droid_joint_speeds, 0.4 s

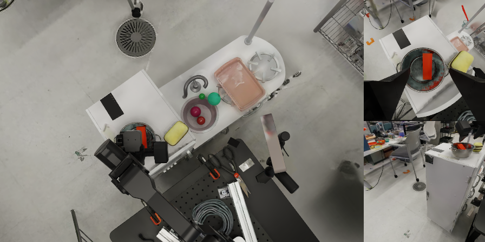R joints 14 105 97 -60 24 40, 428 34 91, 42 -31 -85, -53 -85 5, 83. Camera 280 -25 1146, 12 -8 -99, -56 -83 0

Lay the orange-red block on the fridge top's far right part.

[-0.05, 0.07, -0.11, 0.17, -0.04, -0.05, 0.26]
